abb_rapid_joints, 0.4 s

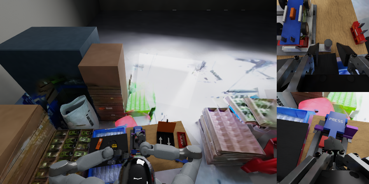R joints -6 55 -56 115 97 -18 67, 495 9 249, 68 21 -71, 30 -95 1, 0. L joints 17 -29 58 -108 -28 14 30, 310 75 113, 3 -64 -77, -100 -4 0, 40. Camera -68 -8 1436, 71 1 -71, 1 -100 0
T_ROB_R: MoveAbsJ [-5.8,55.3,-56.5,114.7,97.0,-17.5,67.3], vmax, fine, tool0;
T_ROB_R: g_MoveTo 0.0;
T_ROB_L: MoveAbsJ [16.7,-29.3,57.7,-107.7,-27.6,14.2,29.7], vmax, fine, tool0;
T_ROB_L: g_MoveTo 40.4;

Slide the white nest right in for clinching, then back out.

T_ROB_L: MoveAbsJ [17.2,-30.4,58.0,-106.7,-27.3,14.1,29.2], vmax, fine, tool0;
T_ROB_L: g_MoveTo 7.0;
